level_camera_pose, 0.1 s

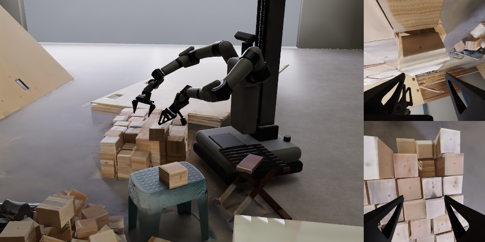R -241 716 2090, -24 92 -29, -95 -17 24, 89. L -112 729 1976, -66 75 -4, -20 -23 -95, 89. Camera 1050, 0 34 94, 100 0 0
R440679773476592471405483524089 L472682744434575496480477405089

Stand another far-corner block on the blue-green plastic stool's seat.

R440679773476592471405483524090 L472685744434575497479478405090
